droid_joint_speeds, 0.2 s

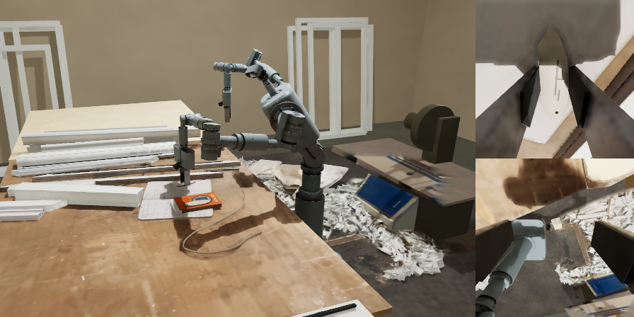R joints 64 37 -6 -114 114 98 62, 446 -371 174, 0 0 -100, 0 -100 0, 87. L joints -48 56 15 -103 -99 80 -103, 609 280 25, 0 0 -100, 58 -82 1, 31. Base. Head 24 58. Camera 274 2142 830, 4 -94 -34, -100 -4 0

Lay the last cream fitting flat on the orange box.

[0.00, 0.00, 0.00, 0.00, 0.00, 0.00, 0.00, 0.01, -0.02, 0.00, -0.01, 0.00, -0.03, 0.03, 0.00, 0.70, 0.000, 0.000, 0.00, 0.00, 0.00]
